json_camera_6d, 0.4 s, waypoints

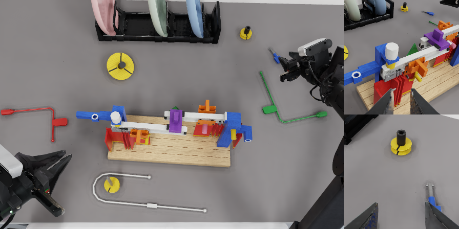R 338 -168 921, -42 -50 76, 89 -39 24, 37. L -205 81 591, 58 -47 66, 79 52 -33, 12. Camera 853, 4 -42 -91
{"right": {"position": [0.338, -0.168, 0.921], "rotation": [-0.177, -0.777, -0.604, 0.892, -0.385, 0.235], "gripper": 0.037}, "left": {"position": [-0.205, 0.081, 0.591], "rotation": [0.196, -0.713, -0.673, 0.788, 0.523, -0.325], "gripper": 0.012}}

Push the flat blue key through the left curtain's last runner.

{"right": {"position": [0.376, -0.155, 0.985], "rotation": [-0.174, -0.782, -0.598, 0.900, -0.373, 0.226], "gripper": 0.038}, "left": {"position": [-0.205, 0.081, 0.591], "rotation": [0.196, -0.712, -0.675, 0.787, 0.524, -0.325], "gripper": 0.011}}
